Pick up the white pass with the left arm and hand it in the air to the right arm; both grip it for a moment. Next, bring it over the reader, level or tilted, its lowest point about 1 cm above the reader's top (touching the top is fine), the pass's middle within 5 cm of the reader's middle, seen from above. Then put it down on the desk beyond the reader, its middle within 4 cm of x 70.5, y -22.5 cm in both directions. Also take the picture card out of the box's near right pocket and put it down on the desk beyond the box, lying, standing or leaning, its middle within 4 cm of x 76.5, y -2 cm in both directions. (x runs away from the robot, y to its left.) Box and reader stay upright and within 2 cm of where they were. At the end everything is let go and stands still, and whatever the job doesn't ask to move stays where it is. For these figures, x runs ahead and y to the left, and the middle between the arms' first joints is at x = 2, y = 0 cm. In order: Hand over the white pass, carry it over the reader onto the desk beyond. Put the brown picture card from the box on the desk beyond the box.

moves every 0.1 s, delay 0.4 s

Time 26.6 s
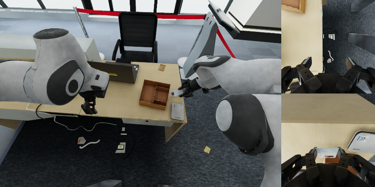C556 R575669369447585508491504400050e573550271 L453614315500600501492501400085e440508204

R504514504496499501490
R505515503496499501490
R505513501496499501490
R505511500496499500490
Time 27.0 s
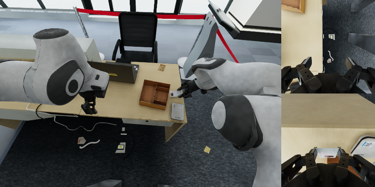C556 R575674371447584507491503400050e574555273 L453614315500600501492501400085e440508204

R505508499496499500490
R504506499497499500490
R504506498497499500490
R504506498496499500490
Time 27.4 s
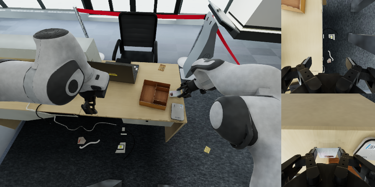C556 R575676372447584507491503400050e574557274 L453614315500600501492501400085e440508204

R504506498497499500490
R503505499
R502504500
hold
